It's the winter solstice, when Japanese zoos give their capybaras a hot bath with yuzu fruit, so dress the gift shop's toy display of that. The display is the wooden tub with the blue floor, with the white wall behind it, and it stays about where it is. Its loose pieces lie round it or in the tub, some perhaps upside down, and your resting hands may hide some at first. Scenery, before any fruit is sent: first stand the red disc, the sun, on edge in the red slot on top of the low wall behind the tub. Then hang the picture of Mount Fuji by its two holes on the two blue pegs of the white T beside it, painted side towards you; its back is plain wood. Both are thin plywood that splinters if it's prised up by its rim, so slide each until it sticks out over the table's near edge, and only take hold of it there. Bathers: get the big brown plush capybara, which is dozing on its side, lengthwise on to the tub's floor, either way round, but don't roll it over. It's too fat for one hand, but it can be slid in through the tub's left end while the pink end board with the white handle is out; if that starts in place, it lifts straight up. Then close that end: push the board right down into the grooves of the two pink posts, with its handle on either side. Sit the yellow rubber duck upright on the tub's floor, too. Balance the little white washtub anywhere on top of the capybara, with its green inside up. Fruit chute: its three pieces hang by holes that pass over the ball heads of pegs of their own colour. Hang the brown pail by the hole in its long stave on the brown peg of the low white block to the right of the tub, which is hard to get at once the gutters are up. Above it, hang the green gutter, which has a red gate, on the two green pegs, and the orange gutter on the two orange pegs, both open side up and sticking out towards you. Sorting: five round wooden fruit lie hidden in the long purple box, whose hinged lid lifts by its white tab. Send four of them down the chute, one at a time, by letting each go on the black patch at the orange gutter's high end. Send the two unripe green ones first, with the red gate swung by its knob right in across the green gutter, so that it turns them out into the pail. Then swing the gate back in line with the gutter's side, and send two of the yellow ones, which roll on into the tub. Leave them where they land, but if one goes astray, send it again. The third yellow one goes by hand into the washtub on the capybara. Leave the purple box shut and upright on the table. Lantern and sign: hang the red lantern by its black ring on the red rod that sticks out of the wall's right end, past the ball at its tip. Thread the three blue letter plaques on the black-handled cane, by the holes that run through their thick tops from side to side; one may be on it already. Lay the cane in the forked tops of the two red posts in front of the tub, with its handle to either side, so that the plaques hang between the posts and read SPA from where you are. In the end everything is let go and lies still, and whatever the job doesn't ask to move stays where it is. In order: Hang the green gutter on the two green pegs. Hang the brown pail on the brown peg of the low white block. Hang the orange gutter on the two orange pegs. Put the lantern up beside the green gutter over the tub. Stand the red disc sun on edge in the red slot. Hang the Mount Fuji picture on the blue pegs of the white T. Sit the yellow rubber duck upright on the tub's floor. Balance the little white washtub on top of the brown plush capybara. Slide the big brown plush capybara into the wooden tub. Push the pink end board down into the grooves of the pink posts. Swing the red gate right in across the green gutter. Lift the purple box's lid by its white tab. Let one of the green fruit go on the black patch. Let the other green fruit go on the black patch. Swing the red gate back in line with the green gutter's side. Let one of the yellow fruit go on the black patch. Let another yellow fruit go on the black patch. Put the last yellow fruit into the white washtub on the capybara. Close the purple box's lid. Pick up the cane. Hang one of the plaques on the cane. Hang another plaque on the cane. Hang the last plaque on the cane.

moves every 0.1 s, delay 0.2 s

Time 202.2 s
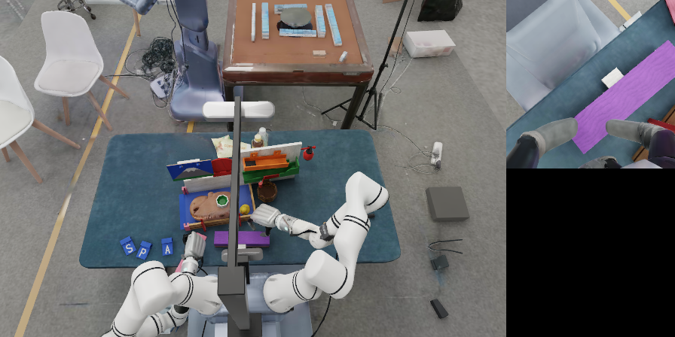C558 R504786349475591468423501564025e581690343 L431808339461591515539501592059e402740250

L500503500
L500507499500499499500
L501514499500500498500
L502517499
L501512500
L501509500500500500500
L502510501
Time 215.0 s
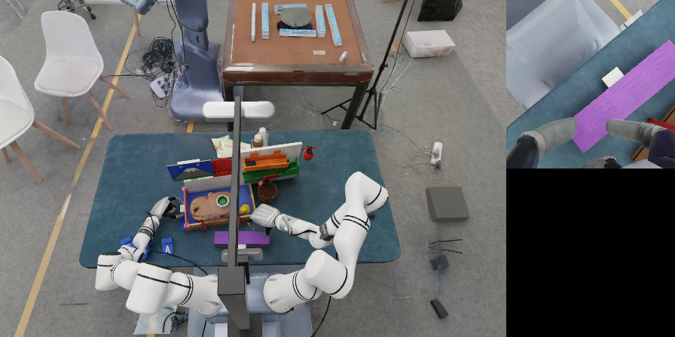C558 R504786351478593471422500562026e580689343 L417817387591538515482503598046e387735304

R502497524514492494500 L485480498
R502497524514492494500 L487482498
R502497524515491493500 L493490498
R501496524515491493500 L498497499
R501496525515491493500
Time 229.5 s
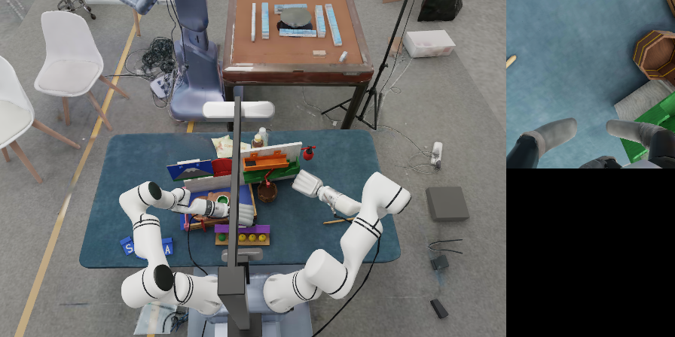C558 R550773389503597526414489551026e587676334 L487804363497595470600503500034e421702347

L499503506494502501490
L499503507491501501490
L499503507493502501490
L499503504
L499502502
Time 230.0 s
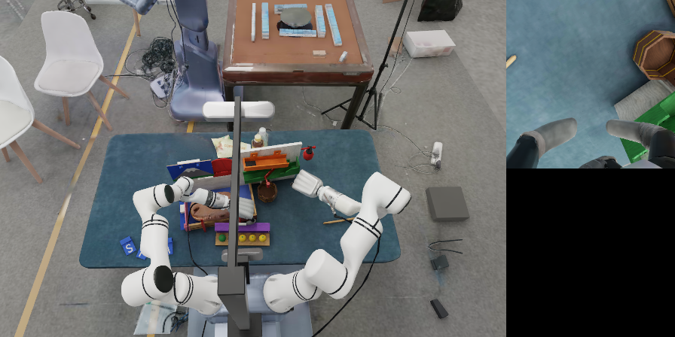C558 R550773389503597526414489551026e587676334 L487804366497590457600503498034e427706348

L499502501
L499502501
L499502501
L499502501
L499502501
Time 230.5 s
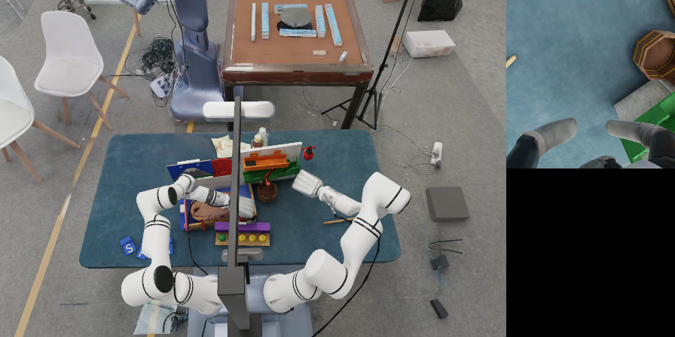C558 R550773389503597526414489551026e587676334 L487804366497590457600503497034e429708348

L498501500
L498501500500500500522
L499501500500500500522
L499501500500500500517
L500501499500499500505
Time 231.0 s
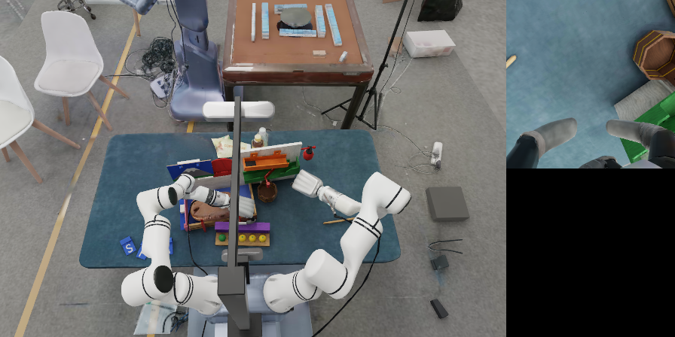C558 R550773389503597526414489551026e587676334 L487805367496591458600503497041e429708348

hold
hold
hold
hold
hold
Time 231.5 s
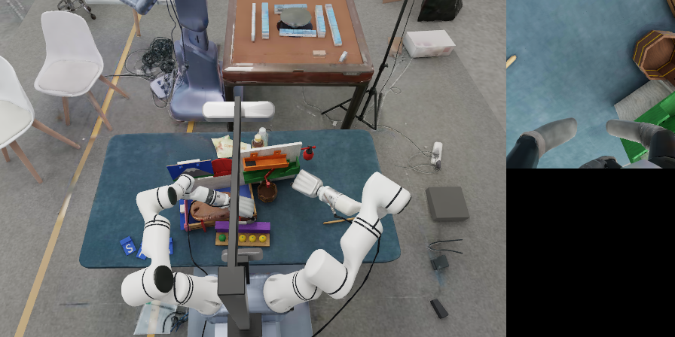C558 R550773389503597526414489551026e587676334 L487805367496591458600503498041e428707348

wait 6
L500495500
L500489501
L501479505501501499500
L501473507502502498500
L497477503506504497496
L493485497510506495500
L490492491511508494500
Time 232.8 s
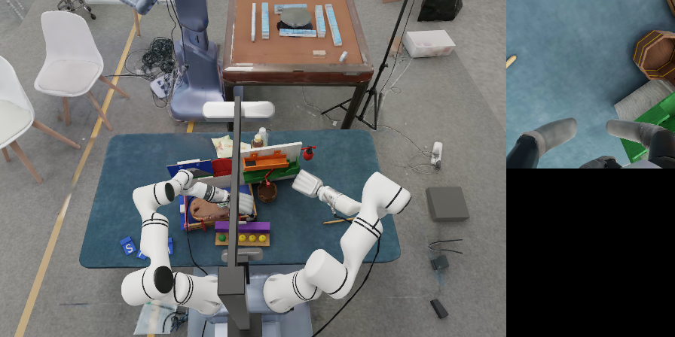C558 R550773389503597526414489551026e587676334 L485796368496594465600502493042e425701348

L488495490512508494500
L488496489512508494500
L487496489512508493500
L487498490513508493500
L488500489513508493500
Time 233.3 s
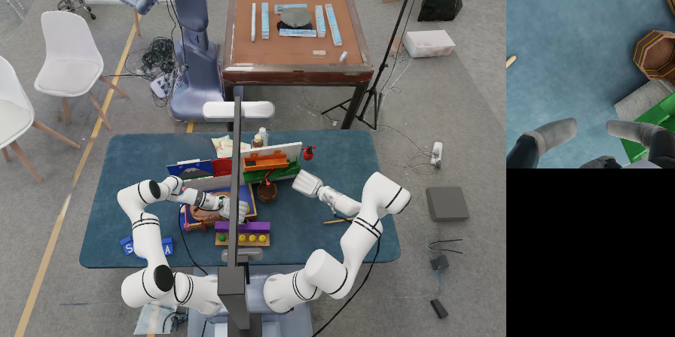C558 R550773389503597526414489551026e587676334 L479795363501599490597496476042e416699346

L488503489513509494500
L488504489512509494500
L488506490512508493500
L488509490513508493500
L487512490513508494500
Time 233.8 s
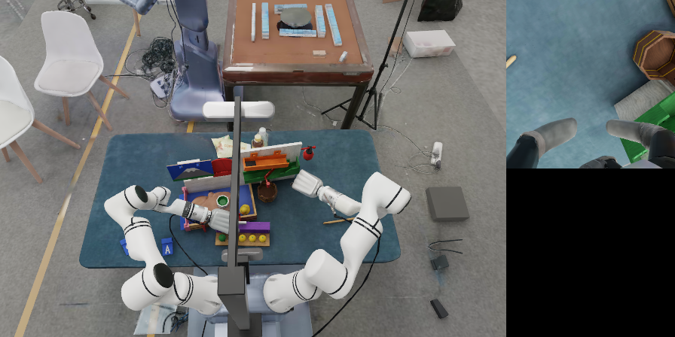C558 R550773389503597526414489551026e587676334 L473798359511599512591495460042e408703343

L488512491512508494500
L493507495507505496500
L495506495506504496500
L494506496508505495500
L493508494506504496500
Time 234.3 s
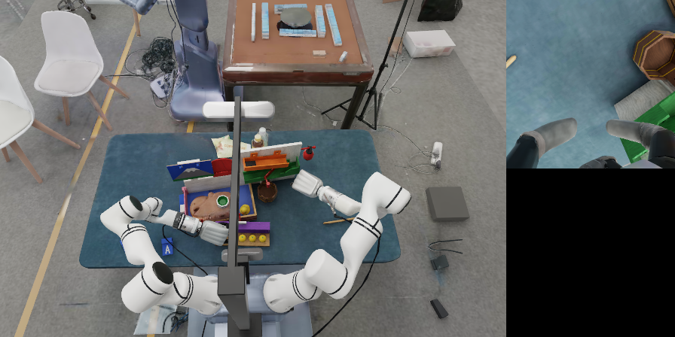C558 R550773389503597526414489551026e587676334 L468803355521593529585497448042e403712339

L495505497505503497500
L496504497504503498500
L496504497504502498500
L496504497504502497500
L496504497504503497500
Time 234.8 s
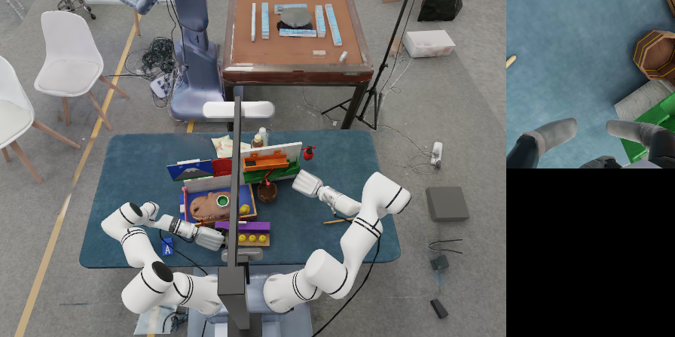C558 R550773389503597526414489551026e587676334 L465806352527589537581499442042e401717336

L497503498504502498500
L498501499
hold
hold
hold
